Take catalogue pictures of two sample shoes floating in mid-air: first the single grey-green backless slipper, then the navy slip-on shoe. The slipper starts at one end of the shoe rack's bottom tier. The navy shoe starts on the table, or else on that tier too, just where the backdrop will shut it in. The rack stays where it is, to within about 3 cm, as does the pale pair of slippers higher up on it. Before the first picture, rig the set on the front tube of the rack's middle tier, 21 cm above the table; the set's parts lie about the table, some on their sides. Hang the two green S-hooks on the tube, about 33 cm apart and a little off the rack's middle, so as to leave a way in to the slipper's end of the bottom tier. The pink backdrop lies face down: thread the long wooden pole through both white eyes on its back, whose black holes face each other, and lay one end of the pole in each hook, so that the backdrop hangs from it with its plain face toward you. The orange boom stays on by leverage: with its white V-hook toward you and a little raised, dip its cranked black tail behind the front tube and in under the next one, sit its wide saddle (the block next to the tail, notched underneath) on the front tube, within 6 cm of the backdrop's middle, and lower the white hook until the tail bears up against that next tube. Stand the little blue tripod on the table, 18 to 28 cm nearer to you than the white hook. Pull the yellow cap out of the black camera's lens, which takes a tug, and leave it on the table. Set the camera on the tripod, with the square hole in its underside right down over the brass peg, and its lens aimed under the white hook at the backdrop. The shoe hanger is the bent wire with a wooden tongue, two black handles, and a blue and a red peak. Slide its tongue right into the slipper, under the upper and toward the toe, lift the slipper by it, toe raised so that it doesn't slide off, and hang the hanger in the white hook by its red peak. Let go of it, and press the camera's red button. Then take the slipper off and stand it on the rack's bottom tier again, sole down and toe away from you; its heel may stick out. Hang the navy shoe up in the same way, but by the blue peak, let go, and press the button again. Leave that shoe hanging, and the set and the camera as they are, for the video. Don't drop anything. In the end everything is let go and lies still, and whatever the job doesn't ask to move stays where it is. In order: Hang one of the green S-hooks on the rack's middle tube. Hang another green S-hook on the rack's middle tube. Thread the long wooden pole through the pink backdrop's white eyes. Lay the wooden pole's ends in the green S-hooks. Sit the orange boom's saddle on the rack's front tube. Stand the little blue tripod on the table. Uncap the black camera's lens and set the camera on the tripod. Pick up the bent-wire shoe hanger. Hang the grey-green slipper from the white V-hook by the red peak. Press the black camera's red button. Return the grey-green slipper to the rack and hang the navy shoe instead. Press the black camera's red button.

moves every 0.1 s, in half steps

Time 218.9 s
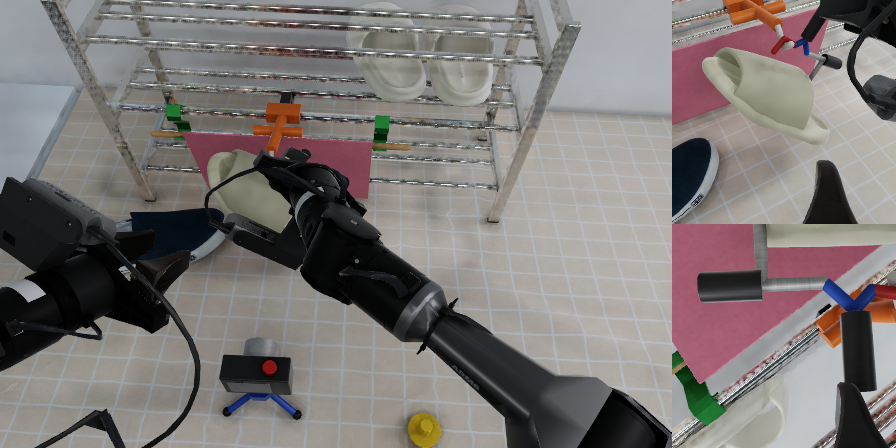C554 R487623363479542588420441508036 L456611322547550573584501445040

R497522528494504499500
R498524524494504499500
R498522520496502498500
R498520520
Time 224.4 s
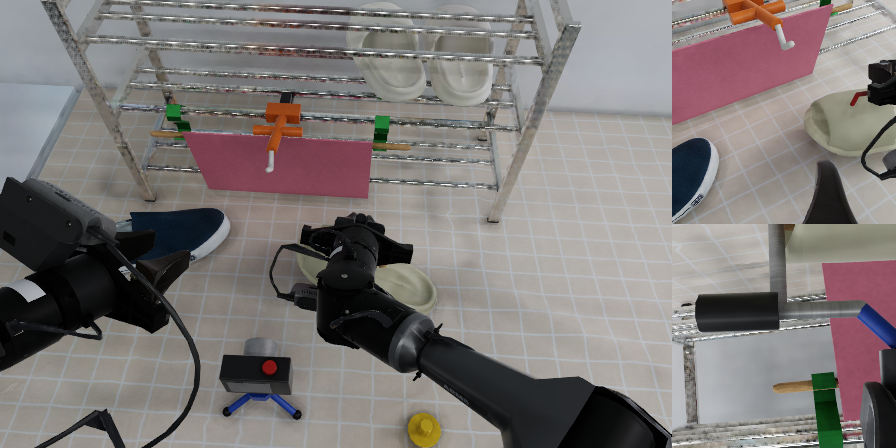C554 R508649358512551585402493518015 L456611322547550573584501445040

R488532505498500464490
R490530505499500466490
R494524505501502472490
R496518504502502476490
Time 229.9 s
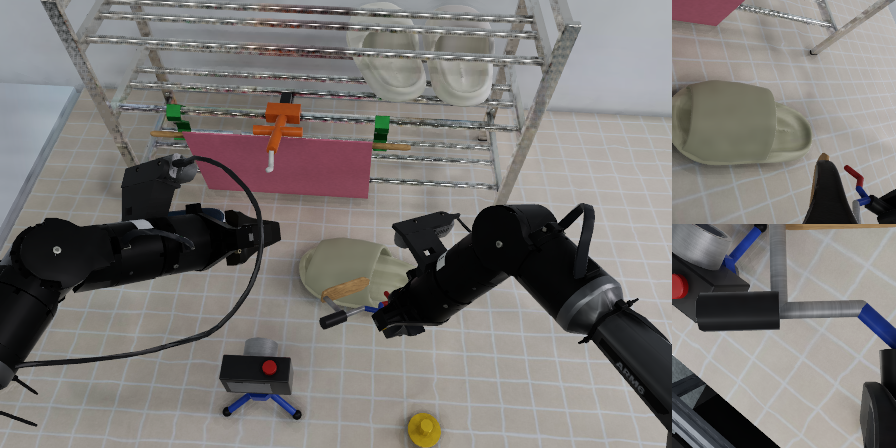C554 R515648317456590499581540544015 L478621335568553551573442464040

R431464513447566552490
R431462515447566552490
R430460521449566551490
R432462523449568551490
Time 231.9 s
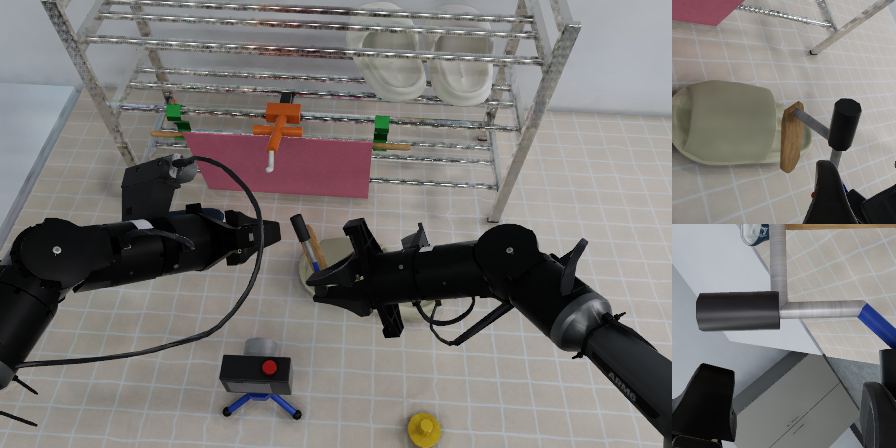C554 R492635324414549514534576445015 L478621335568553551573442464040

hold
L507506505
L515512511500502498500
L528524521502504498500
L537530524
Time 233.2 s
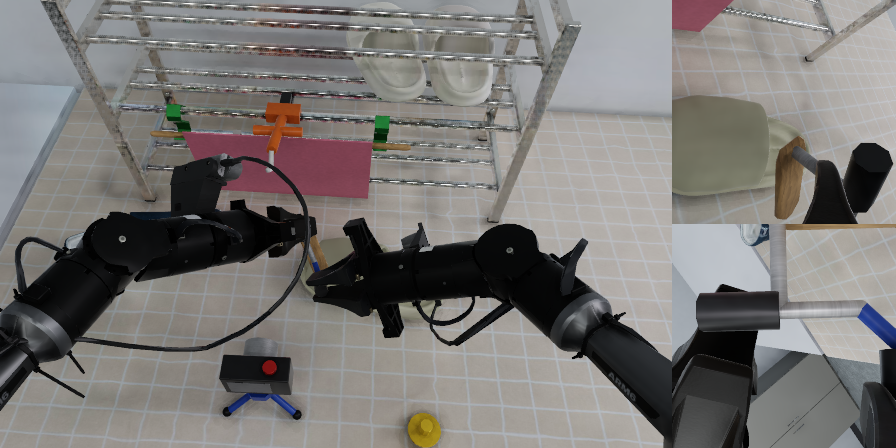C554 R492635324414549514534576445015 L488629341570551550571441462040

L511512507
L511512507
L511508505
L506504503
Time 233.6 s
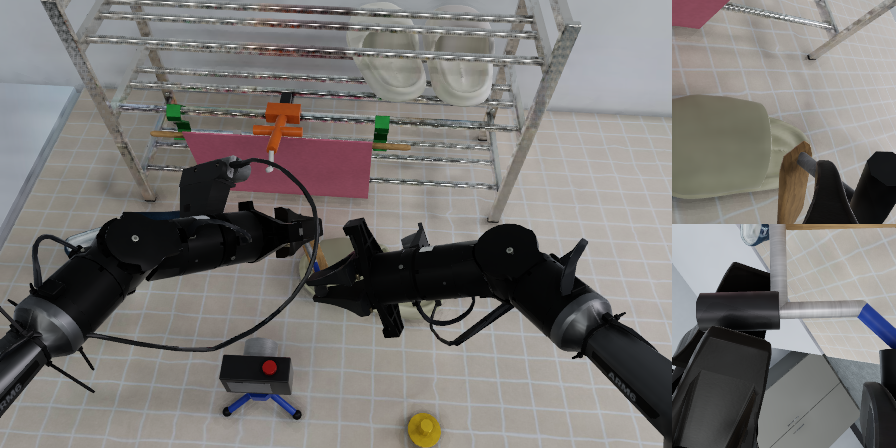C554 R492635324414549514534576445015 L490631342570552550571440463040

L504500502
hold
hold
hold
L500498500502502500460
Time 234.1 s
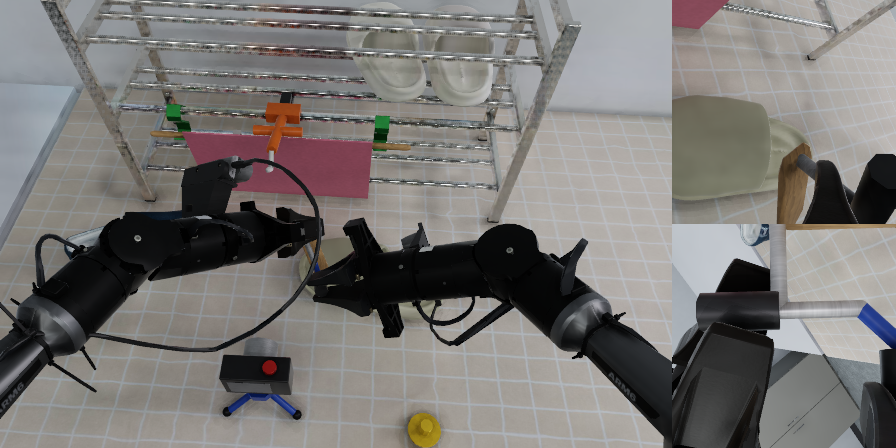C554 R492635324414549514534576445015 L490631343570552550571441462033

L500498500502502500460
L500500500500502500475
L504498496500502498486
L504498496500502498486
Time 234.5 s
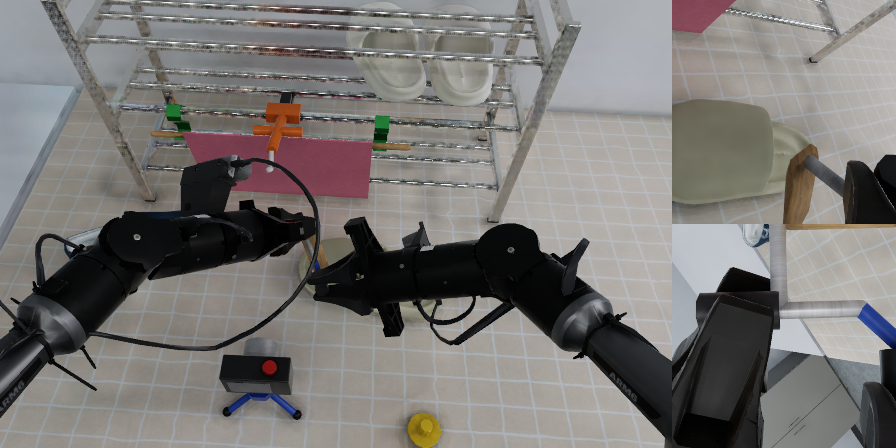C554 R492635324414549515534577446015 L490631343569552550571441462015

L504498496500502498486
L502500496
L502500496
L502500496
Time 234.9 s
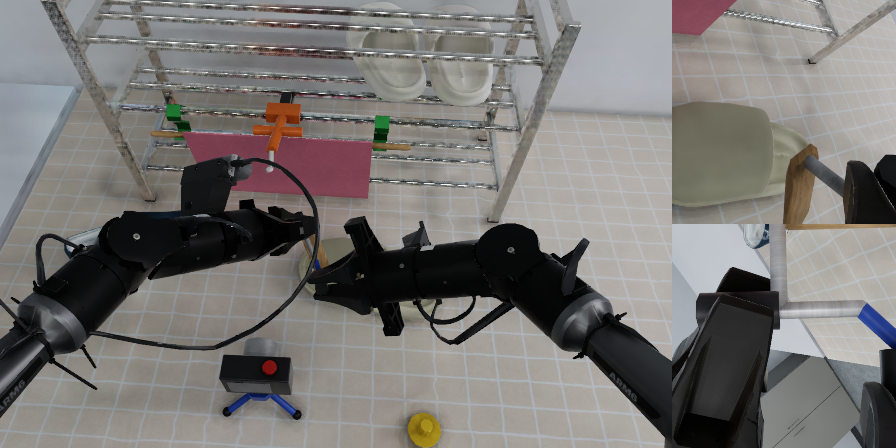C554 R492635324414549515534577446015 L490631344570551550571441461015

hold
R500502498500498498540
R500502498500498498540
R500500498500498500540
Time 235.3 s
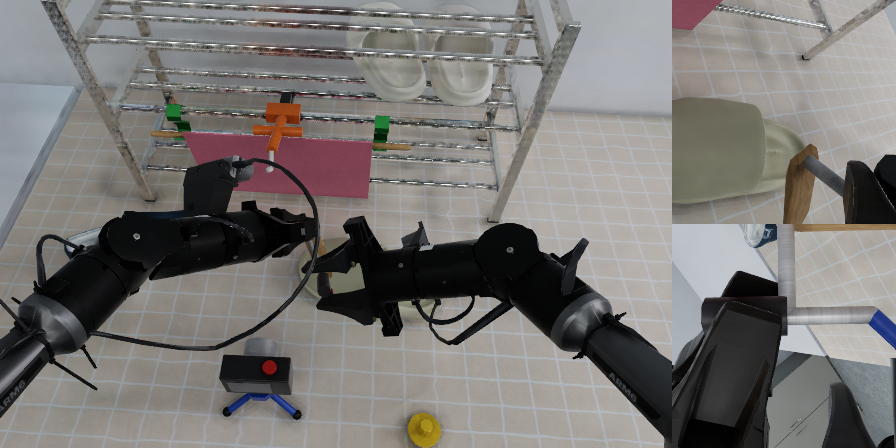C554 R492635324414549515534577445050 L491630343571551549570440461015

R502502500502498498540 L496502502
R502504500502498498540 L494502503
R502502500502498498527 L494502503
R502502500502498500511 L496502502
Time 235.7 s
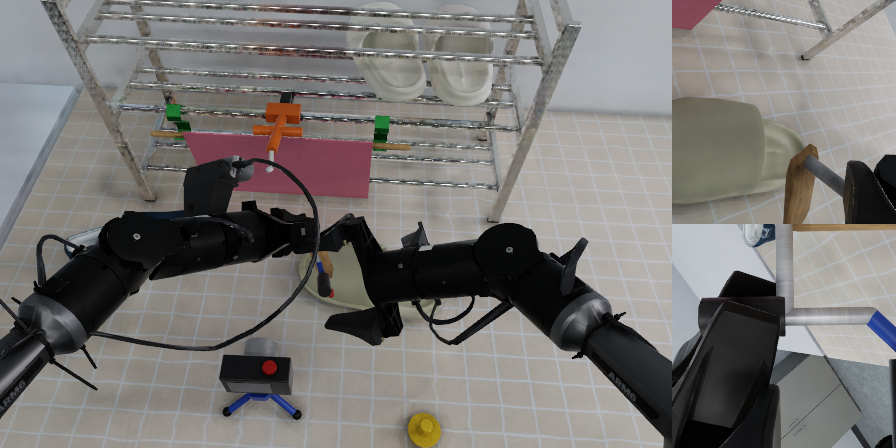C554 R492635324414549515534576445097 L491630343571551549570440461015

L496502502
L496502502
hold
hold
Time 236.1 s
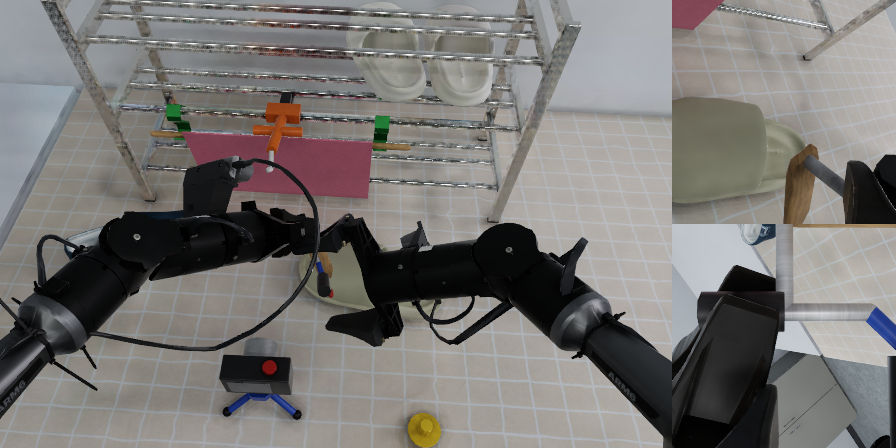C554 R492635324414549514535577447099 L491631343571551549570440462015

hold
hold
R510494499 L486498501496494500490
R522488496 L472498505494488499490
R548480495504500498500 L437500511485472493490
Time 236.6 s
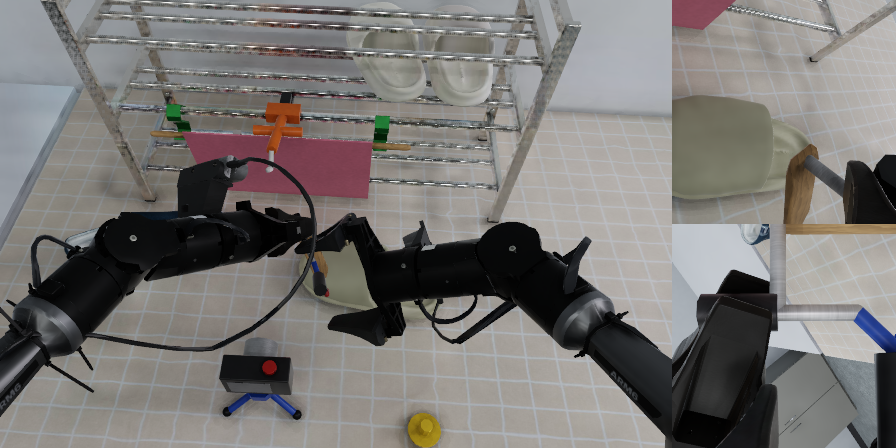C554 R494634324414549514535577446099 L488631343568552551572439466015

R570472495510498495500 L407500516479458490490
R575494508531486485500 L375500519472442487490
R573520521548474475500 L359500521468434483490
R564542532559466468500 L347502522464430484490
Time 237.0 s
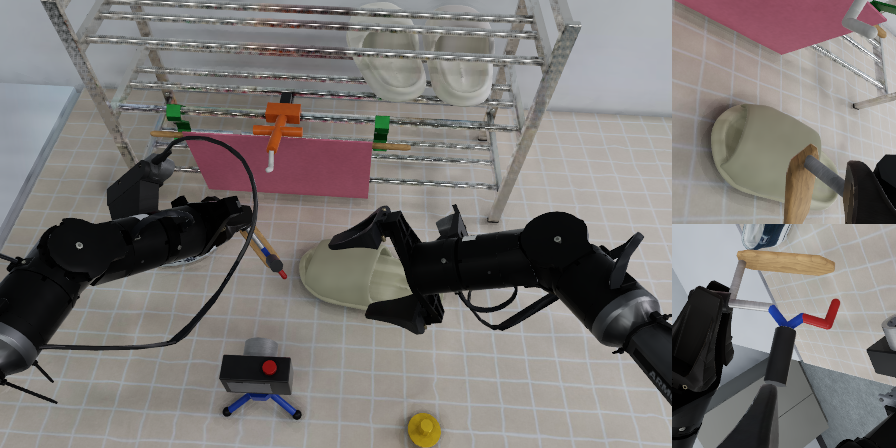C554 R503632325415551516541581458099 L470630347556555562574433494015

R558552538565462463500 L345504520464430482490
R557558542565460463500 L345514522466430481490
R557560542565458463500 L346516528472428479490
R557560542563454463500 L349528536478430478490
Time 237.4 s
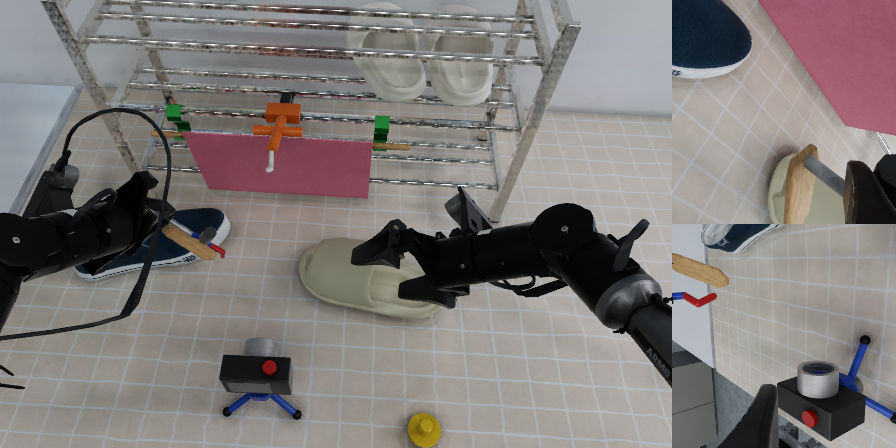C554 R513642332423561517562578504099 L440633351531564570557428541015

R558558540561452464500 L351542541482432478490
R560558538559450464500 L354556547484432478490
R562558536557450464500 L352560551488430477490
R562558532557448464500 L354558551490432479490
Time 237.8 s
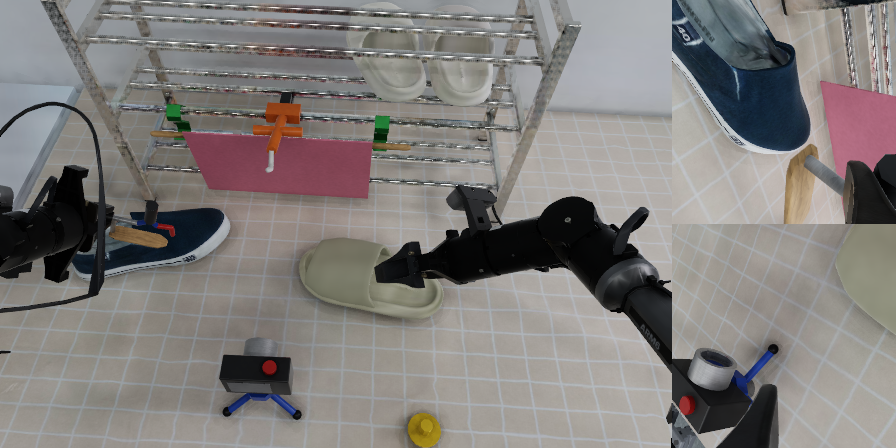C554 R521651337429568518568561540099 L419642356514569571530428563015

R563558530555446464500 L358554551490434481490
R565558527553444464500 L378546543492444485490
R567558527551444465500 L395538537493454487490
R567556523547444467500 L426526528495468492490
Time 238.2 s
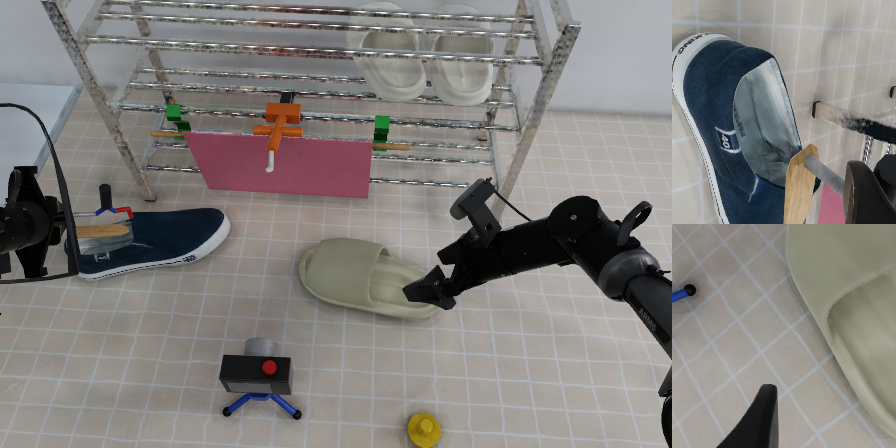C554 R532661342437575518556529578099 L397651363496573568498432573015

R567554521543444467500 L450516521497478494490
R558546516535452472500 L471506515500488498490
R550538513530458477500 L483502512
R535528506520470484500 L489500509
